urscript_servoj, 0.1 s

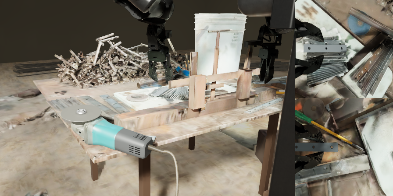R joints 6 -56 19 -90 21 29 59, 292 -488 49, 0 0 -100, 93 -37 0, 30. L joints -39 19 -57 -86 23 73 -16, 446 37 77, 18 -25 -95, -82 -57 0, 43. Camera -516 678 350, 83 -48 -29, -51 -86 0
servoj([0.1037, -0.9713, 0.3274, -1.5651, 0.3632, 0.5052, 1.0311]) # right
rq_move(175) # right
servoj([-0.6879, 0.3342, -1.0029, -1.4934, 0.4003, 1.2674, -0.2818]) # left
rq_move(138) # left

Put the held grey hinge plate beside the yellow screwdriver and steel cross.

servoj([0.0603, -0.9249, 0.3651, -1.4735, 0.3858, 0.4587, 1.0039]) # right
rq_move(207) # right
